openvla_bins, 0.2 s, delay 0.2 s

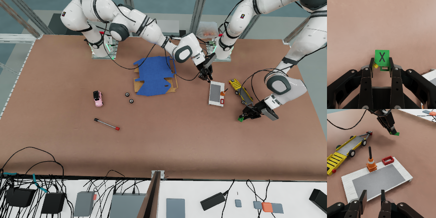R 344 -216 938, 59 68 44, -64 72 -25, 28. L 569 61 911, -53 55 65, -84 -45 -30, 32. Camera 932, 1 -32 -95

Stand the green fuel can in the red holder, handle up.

128 128 128 128 128 128 81 121 119 128 149 118 110 1
